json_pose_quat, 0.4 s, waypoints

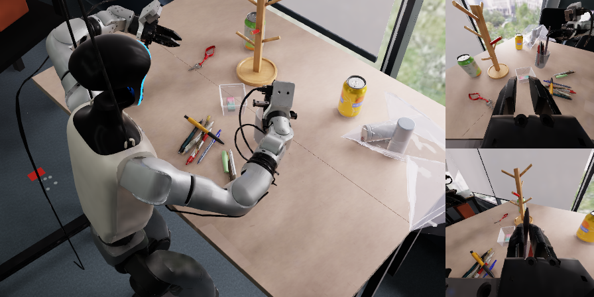R 419 -10 181, 55 83 -10, 81 -56 -15, 9. L 320 273 201, 68 -66 -32, -70 -71 0, 19. Camera -222 -687 1069, 37 52 -77, 81 -58 0
{"right": {"position": [0.419, -0.010, 0.181], "rotation": [0.360, -0.679, -0.299, -0.566], "gripper": 0.009}, "left": {"position": [0.320, 0.273, 0.201], "rotation": [0.221, 0.754, -0.306, 0.538], "gripper": 0.019}}

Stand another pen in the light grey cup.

{"right": {"position": [0.422, -0.002, 0.134], "rotation": [0.358, -0.675, -0.312, -0.564], "gripper": 0.005}, "left": {"position": [0.320, 0.274, 0.201], "rotation": [0.220, 0.754, -0.305, 0.538]}}
